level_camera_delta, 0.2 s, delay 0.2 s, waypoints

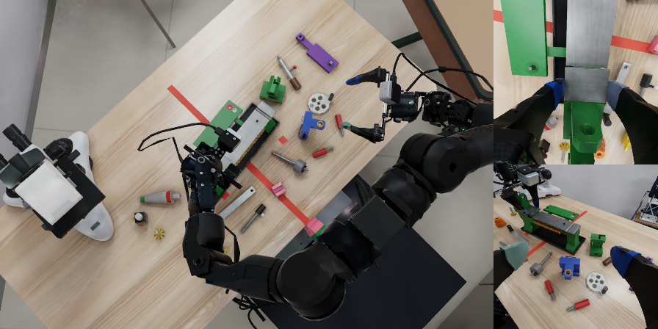R 235 1185 428, -96 24 13, 14 0 99, 100. L -63 1291 306, 21 94 27, 79 0 -61, 48. Camera 1402, 0 97 23, 100 0 0

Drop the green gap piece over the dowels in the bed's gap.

R500500500500500500500 L499507500500499500490
